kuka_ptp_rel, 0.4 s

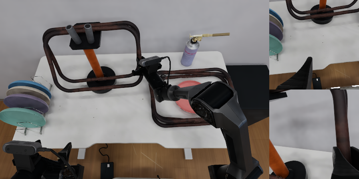R joints 36 129 -69 16 -52 1, 491 7 221, 90 42 -13, 39 -90 -19, 18. L joints -1 -1 -29 -3 74 3, 84 295 308, 75 -7 -66, -8 -100 1, 100. Camera 1 4 844, 47 4 -88, 0 -100 -5

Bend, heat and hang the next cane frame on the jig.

R: PTP_REL {A1 -1.06, A2 6.98, A3 -4.44, A4 -1.29, A5 -5.06, A6 -0.49}
R: GRIP(0.0)
